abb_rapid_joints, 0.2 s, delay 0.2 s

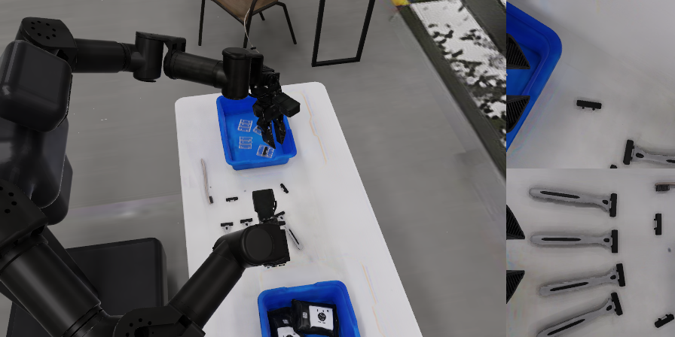R joints -63 -45 75 -94 -14 38 60, 479 -138 122, 0 38 -92, 100 1 1, 29. L joints -57 31 -53 -75 -11 59 -70, 579 214 133, 15 -22 -96, -87 -49 -3, 24. Camera 377 -625 1163, 9 59 -81, 99 -16 0
T_ROB_R: MoveAbsJ [-63.1,-45.4,75.0,-94.1,-14.0,37.9,60.3], vmax, fine, tool0;
T_ROB_R: g_MoveTo 29.0;
T_ROB_L: MoveAbsJ [-57.5,30.6,-52.8,-75.0,-11.4,59.5,-70.5], vmax, fine, tool0;
T_ROB_L: g_MoveTo 24.1;

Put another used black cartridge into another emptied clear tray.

T_ROB_R: g_MoveTo 29.7;
T_ROB_L: MoveAbsJ [-56.9,19.7,-56.1,-62.6,-11.9,49.2,-64.0], vmax, fine, tool0;
T_ROB_L: g_MoveTo 24.7;
